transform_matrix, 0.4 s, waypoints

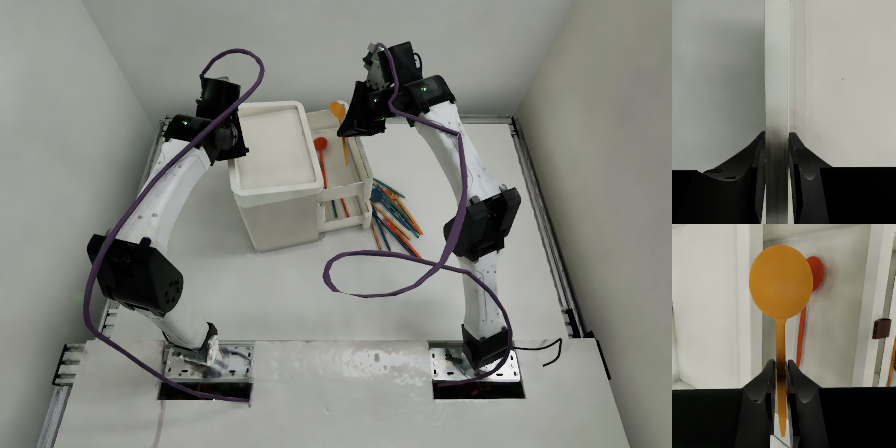R 452 -6 288, 43 62 -66, 24 -78 -58, 6. L 415 254 262, 69 18 -70, 25 -97 0, 15. Camera -175 12 950, 50 0 -87, 1 -100 0
right matrix: 0.869 0.239 0.433 0.452 -0.093 -0.781 0.618 -0.006 0.486 -0.577 -0.656 0.288; gripper: 0.006
left matrix: 0.681 0.249 0.689 0.415 0.172 -0.968 0.180 0.254 0.712 -0.004 -0.702 0.262; gripper: 0.015

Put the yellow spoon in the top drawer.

right matrix: 0.871 0.192 0.452 0.455 -0.133 -0.794 0.593 0.033 0.472 -0.577 -0.667 0.229; gripper: 0.000
left matrix: 0.695 0.255 0.672 0.416 0.179 -0.967 0.181 0.254 0.696 -0.006 -0.718 0.255; gripper: 0.000
